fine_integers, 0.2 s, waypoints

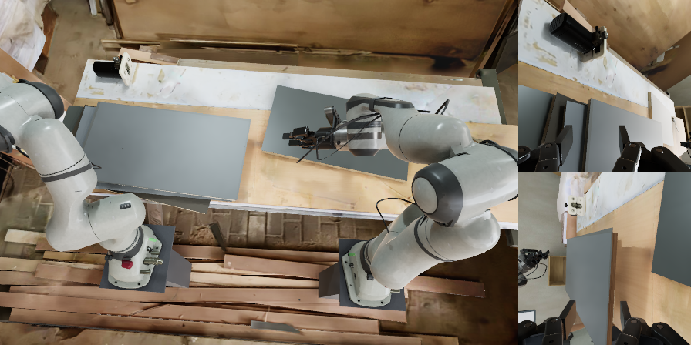R 375 -103 185, 12 89 -44, 3 -45 -89, 52. L 448 783 218, 45 -73 -51, -1 -57 82, 53. Camera -193 -21 1274, 37 1 -93, 7 -100 2
37521,-10314,18466,-20311,509,-1445,5241,44813,78276,21794,21287,2558,5164,5328

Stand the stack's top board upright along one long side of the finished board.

36113,-7800,16493,-19702,553,-1200,5327,43680,79584,20351,20143,2710,4824,5288
